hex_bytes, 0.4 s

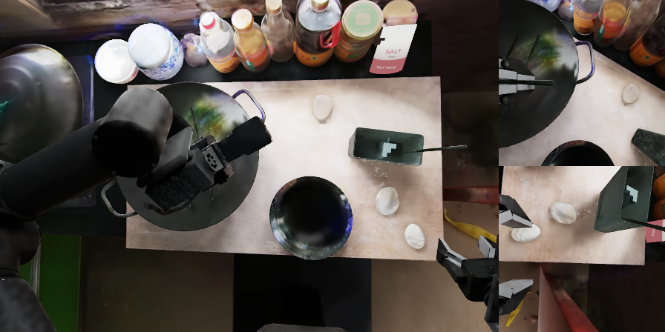R 321 729 -121, -4 88 47, 100 0 8, 68. L -148 654 58, 5 97 25, 49 19 -85, 6. Camera 871, -14 99 5, 99 14 0

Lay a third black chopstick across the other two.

8008008008008008005C66877F89517C8517A50FFF
